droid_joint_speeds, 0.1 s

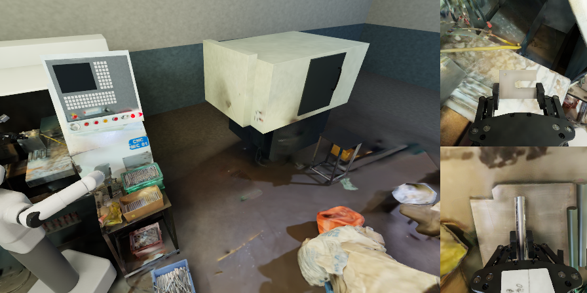R joints 92 24 -129 -59 22 -17 59, 488 -182 37, -9 10 -99, 73 68 0, 13. L joints 0 111 -33 -102 -131 60 16, 462 328 538, 78 -21 -59, -26 -96 -1, 50. Camera -393 -1307 1383, 77 21 -60, 26 -97 0

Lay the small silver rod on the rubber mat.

[-0.06, -0.03, -0.01, 0.06, -0.02, -0.01, -0.04, 1.00, 0.00, 0.00, 0.00, 0.00, 0.00, 0.00, 0.00, 0.90]
